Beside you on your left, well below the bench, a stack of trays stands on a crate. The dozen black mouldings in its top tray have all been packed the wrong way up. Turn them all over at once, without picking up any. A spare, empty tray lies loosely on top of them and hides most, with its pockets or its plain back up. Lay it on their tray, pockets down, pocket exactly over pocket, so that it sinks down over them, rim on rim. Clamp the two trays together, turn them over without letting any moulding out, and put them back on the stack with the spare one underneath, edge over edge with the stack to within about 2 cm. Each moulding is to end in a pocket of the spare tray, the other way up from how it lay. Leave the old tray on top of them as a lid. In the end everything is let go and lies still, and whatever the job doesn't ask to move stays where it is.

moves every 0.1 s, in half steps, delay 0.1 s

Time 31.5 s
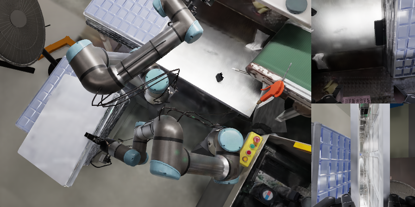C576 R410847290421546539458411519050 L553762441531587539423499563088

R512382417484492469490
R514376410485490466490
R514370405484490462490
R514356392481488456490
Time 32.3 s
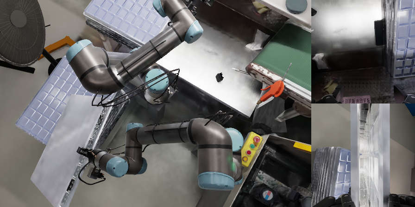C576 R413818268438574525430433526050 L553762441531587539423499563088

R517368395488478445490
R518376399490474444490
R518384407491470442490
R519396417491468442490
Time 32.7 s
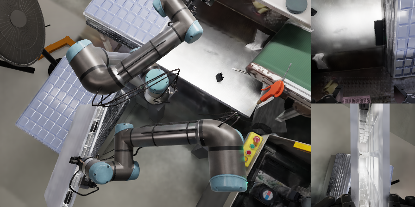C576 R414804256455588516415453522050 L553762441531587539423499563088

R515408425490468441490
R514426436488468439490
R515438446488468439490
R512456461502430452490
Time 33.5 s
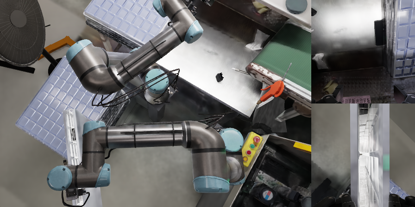C576 R416791245490599504406492466050 L553762441531587539423499563088

R500496497519306492490
R500496497519298495490
R500496497522292495490
R500496497522284495490
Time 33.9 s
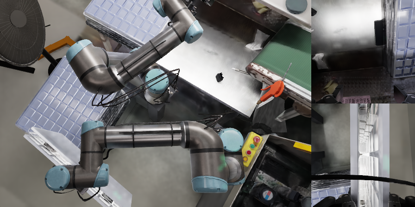C576 R416791245490599503451498413050 L553762441531587539423499563088

R500496497522278495490
R500496497522270495490
R500496497523264494490
R500496497523256494490
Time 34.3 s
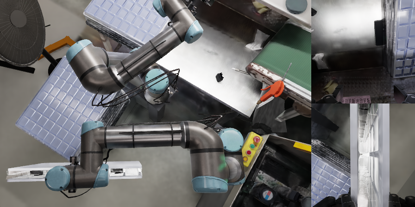C576 R416791245490599503519505402050 L553762441531587539423499563088

R500494497523250494490
R500494497532292507490
R497494497538332523490
R496494498540374542490
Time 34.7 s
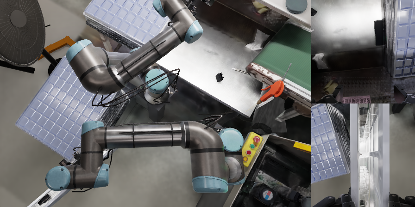C576 R416791244488599503578511439050 L553762441531587539423499563088

R496492498539414556490
R497490500534452563490
R499490498528476565490
R499488498525490568490
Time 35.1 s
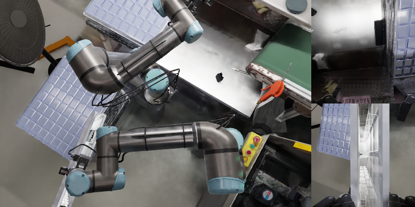C576 R415791245464593510589537473050 L553762441531587539423499563088

R499488498521496569490
R502488499515498553490
R502488499509500536490
R504490499505500522490
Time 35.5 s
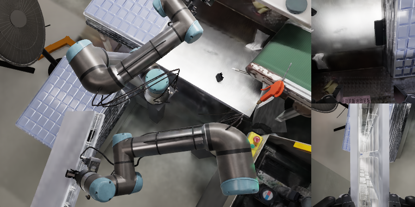C576 R415791245442580516577560478050 L553762441531587539423499563088

R503492497503500513490
R503492497502500506490
R502492499
R502492499
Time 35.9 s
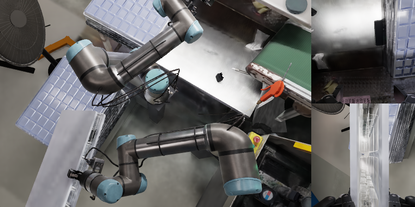C576 R415791245439577517574564479050 L553762441531587539423499563088

R502494499
hold
hold
hold
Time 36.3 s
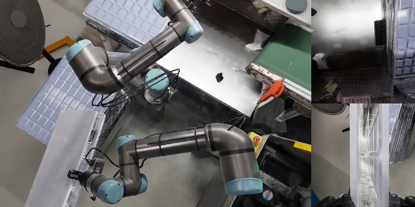C576 R415790244438576518574564479050 L553762441531587539423499563088

hold
hold
hold
hold
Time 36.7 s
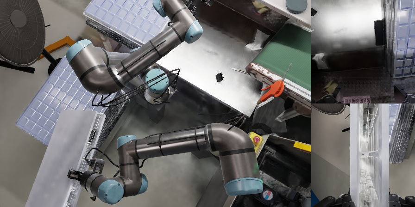C576 R416790244438577518574564479050 L553762441531587539423499563088

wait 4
R494504502
R484510506500500503490
R468520511499500506490
R449530519501500510490
R431544529503502513490
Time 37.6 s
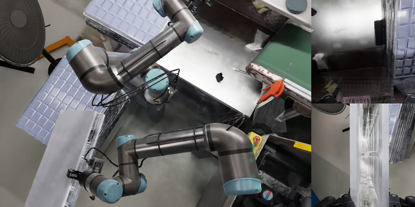C576 R413791245437576517573565479050 L553762441531587539423499563088

R411558540503502516490
R396572550504504520490
R385586562505504522490
R377600574506506526490
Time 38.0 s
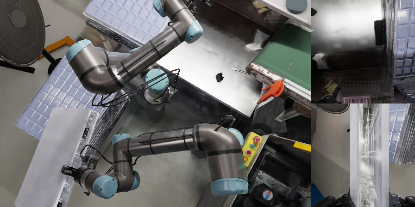C576 R402799250432571519568570479050 L553762441531587539423499563088

R376614585507506528490
R378628597510508531490
R387640608511508532490
R399652616513508534490
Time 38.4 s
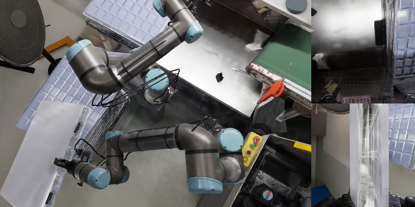C576 R387813260425562523559578480050 L553762441531587539423499563088

R413660624513510534490
R431668630514510535490
R452674633514512535490
R475678635517512536490
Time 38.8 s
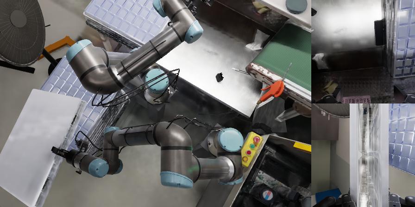C576 R376832275418549529546587482050 L553762441531587539423499563088

R498680635517512536490
R522680633518512534490
R544676628518514534490
R564670621520514533490
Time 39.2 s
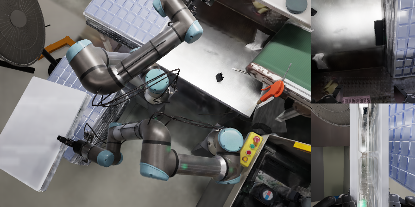C576 R376854292414535536532594486050 L553762441531587539423499563088

R582662611520514533490
R596654602520514530490
R607644591519514529490
R613632580516514526490
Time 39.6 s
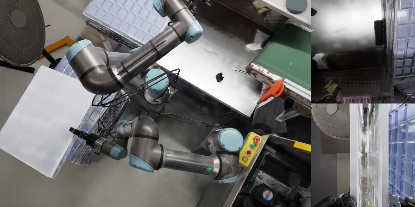C576 R385873305412520544518598492050 L553762441531587539423499563088

R616618567516512523490
R613604557515512521490
R607588547513510518490
R593574537511508517490
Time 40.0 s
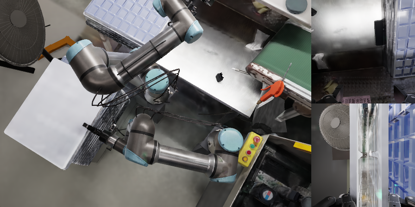C576 R398887313413508549508600498050 L553762441531587539423499563088

R578558528509506511490
R558540519506504508490
R537526511504502505490
R522514505
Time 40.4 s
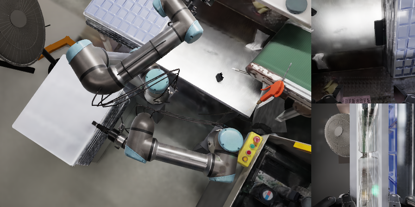C576 R407894317414502552504600501050 L553762441531587539423499563088

R511508501
R506504501
R504502499
hold
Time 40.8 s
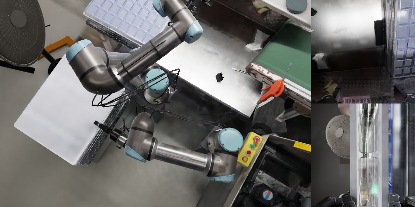C576 R408895317414502552503600502050 L553762441531587539423499563088

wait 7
R497504500
R499508498499502498490
R499512498
R499514498497502497490
R499514498
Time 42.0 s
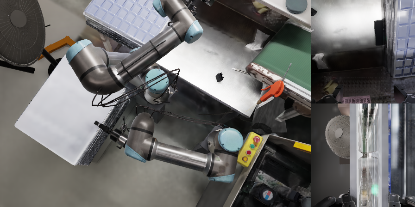C576 R409896317415502552504600501050 L553762441531587539423499563088

R500514500
R500514500497500497490
R500512500
R499512498
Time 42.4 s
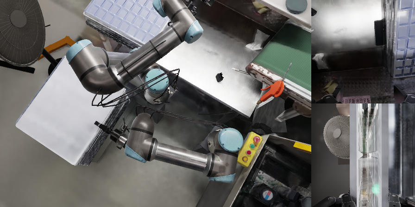C576 R409897317415504552505600501050 L553762441531587539423499563088

R499510498499500496490
R500510500
R500508500
R500508500
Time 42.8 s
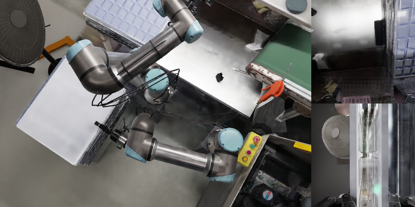C576 R409898317415505552506600500050 L553762441531587539423499563088

R500508500
R500510500
R500510500
R500510500
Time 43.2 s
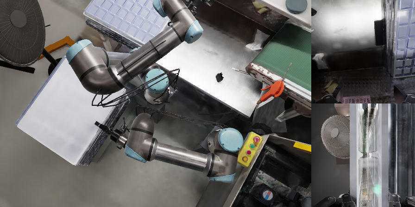C576 R409899317415505552506600500050 L553762441531587539423499563088

R500508500
R500508500499500498514
R500508500499500498514
R500506500499500498514
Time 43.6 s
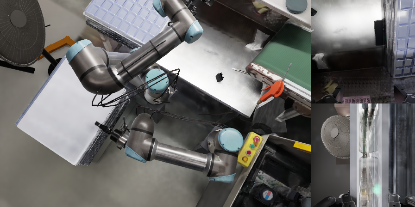C576 R409900317415505552506600500050 L553762441531587539423499563088

R500506500499500498514
R500504500500500500514
hold
hold
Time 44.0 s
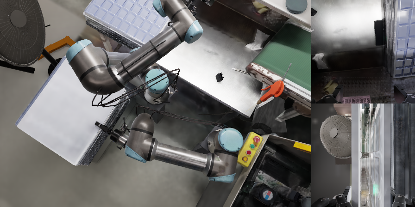C576 R409901317415506552507600500064 L553762441531587539423499563088

hold
R509498492
R520498486
R526498481
R533498477
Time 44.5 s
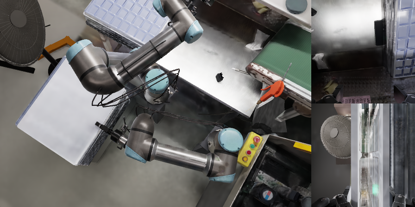C576 R410901316415505552506600500064 L553762441531587539423499563088

R536498475
R539496475
R541494474
R536494478
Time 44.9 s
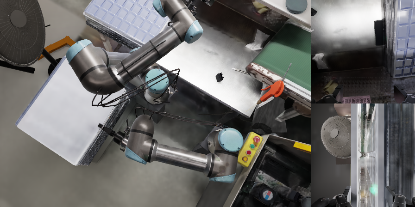C576 R415901313415506552507600500064 L553762441531587539423499563088

R532490479501498502489
R527488483501498502489
R520488486501498502466
R511488491500500500466
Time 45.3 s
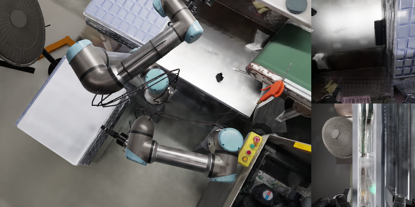C576 R419900310415505552506600500057 L553762441531587539423499563088

R497492500500500500473
R484494508500500500478
R473496515500500500488
R467496520
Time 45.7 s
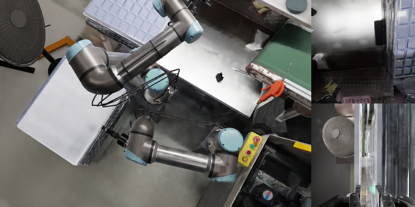C576 R418900310415505552507600500029 L553762441531587539423499563088

R465496521
R467496520
R470498520
R473498517
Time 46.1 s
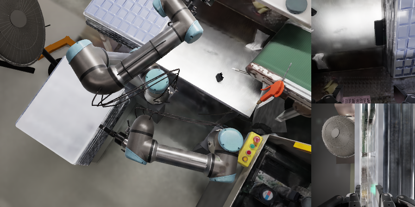C576 R414900313415505552506600500030 L553762441531587539423499563088

R476498515
R477500514
R480500514
R482502513
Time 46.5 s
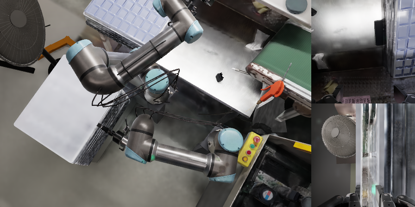C576 R412900314415505552506600500030 L553762441531587539423499563088

R483502511
R485502510
R486500509
R489500509
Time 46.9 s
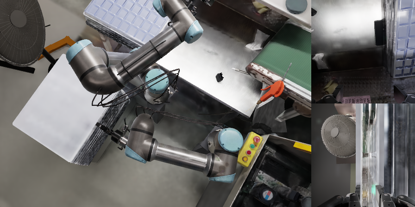C576 R410900316415505552506600500030 L553762441531587539423499563088

R491500508
R491500508
R492500506
R492502506
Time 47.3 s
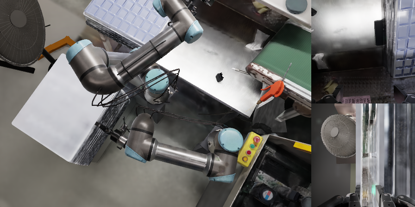C576 R408900316415505552506600500030 L553762441531587539423499563088

R492502506
R492502506
R491500505
R491500505
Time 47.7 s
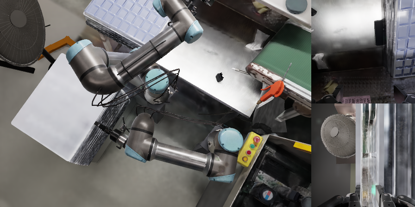C576 R408900317415505552506600500030 L553762441531587539423499563088

R491500505
R494500505
R494500505
R494500505
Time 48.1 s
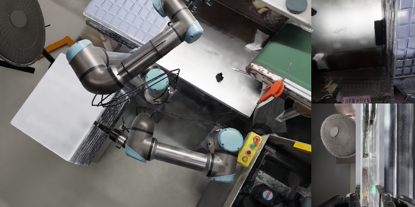C576 R407900317415505552506600500030 L553762441531587539423499563088

R495500504
R495500504
hold
hold
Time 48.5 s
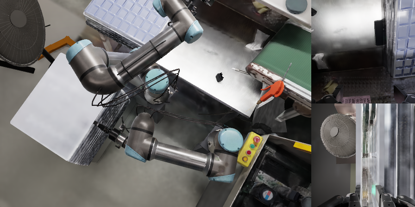C576 R406900318415505552506600500030 L553762441531587539423499563088

hold
R509496495
R518492487
R524488482
R534458475500500500523
R540430470500500503523
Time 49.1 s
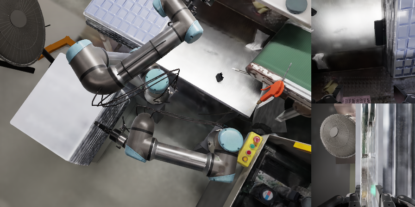C576 R408900317415506552507600500030 L553762441531587539423499563088

R537396469500500503540
R534370472500500503540
R522390479500500500540
R514420486500500500535
